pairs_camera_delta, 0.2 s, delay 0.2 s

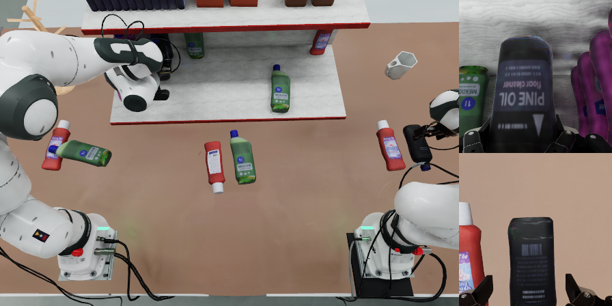R 757 -56 1061, -1 31 95, 100 -2 2, 89. L -294 -379 1109, -2 -65 76, -100 3 -1, 71. Camera 1044, 0 -36 -93

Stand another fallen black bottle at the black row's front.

R: position x=-2 y=+11 z=+41 rotation rx=-1.1 ry=-0.3 rz=-0.2 | L: position x=+4 y=-10 z=+28 rotation rx=-0.8 ry=-0.3 rz=+0.4 grip=-39
